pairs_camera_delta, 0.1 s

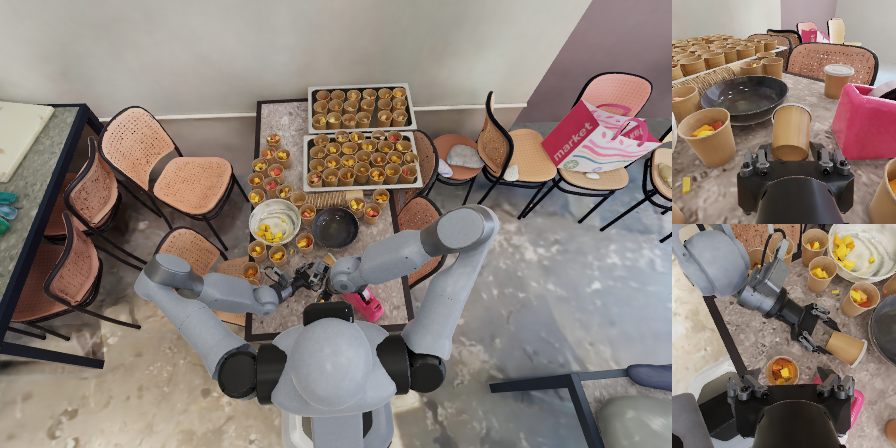R -46 238 1223, -27 33 91, 41 -81 42, 89. L -55 179 1397, 65 -28 71, 66 67 -35, 60. Camera 1356, -1 -47 -88

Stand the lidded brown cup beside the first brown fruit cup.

R: position x=-1 y=-4 z=-4 rotation rx=+0.1 ry=-0.2 rz=+0.2 grip=+1 | L: position x=-3 y=+3 z=+0 rotation rx=-0.4 ry=-0.2 rz=-1.0 grip=-7
